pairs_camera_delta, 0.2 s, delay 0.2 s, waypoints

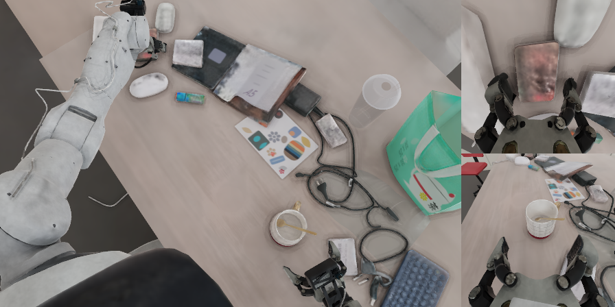R 182 241 924, -43 -67 60, 88 -45 13, 120. L -259 -322 1176, -2 -11 99, 100 -4 1, 101. Camera 1035, 0 -30 -95

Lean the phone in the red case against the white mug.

R: position x=+0 y=+0 z=-1 rotation rx=+0.1 ry=-0.2 rz=+0.0 grip=+1 | L: position x=-1 y=+0 z=+0 rotation rx=+0.1 ry=-0.2 rz=-0.8 grip=-4
